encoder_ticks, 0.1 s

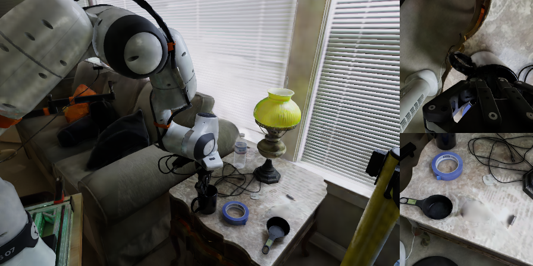R joints 6 51 12 -110 -24 157 82, 545 203 84, -3 -1 -100, 72 69 -3, 14. Camera 241 -444 717, 36 82 -45, 91 -41 0
2117,2625,2190,798,1779,3829,2980,14

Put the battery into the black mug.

2137,2644,2169,818,1770,3851,2999,0
